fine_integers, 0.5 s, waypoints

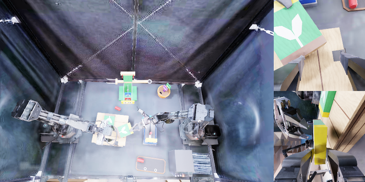R -19 5 141, -38 90 -23, 17 -17 -97, 22. L -60 116 166, -11 -71 -70, -99 15 0, 46. Camera -228 18 1229, 42 -4 -91, 1 -100 5
-1938,499,14143,-17507,-4354,2253,2187,-5971,11647,16561,15959,-18618,6792,4638

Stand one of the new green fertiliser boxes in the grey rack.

-1005,-4894,20206,-19333,-8430,-4697,0,-5989,11645,16553,15956,-18609,6791,4614
